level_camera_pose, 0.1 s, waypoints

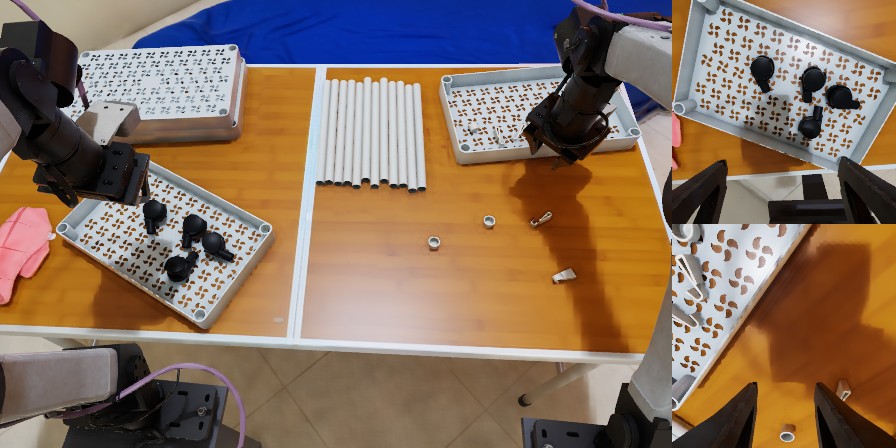R 312 628 476, 0 100 8, 67 6 -74, 36. L -318 512 352, -2 98 21, 99 6 -16, 69. Camera 704, -4 87 50, 100 5 0
R578657369500600508567506426036 L420628338498598521599506484069

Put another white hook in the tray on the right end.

R578656357499600506556506418040 L421628338497598520599506484070
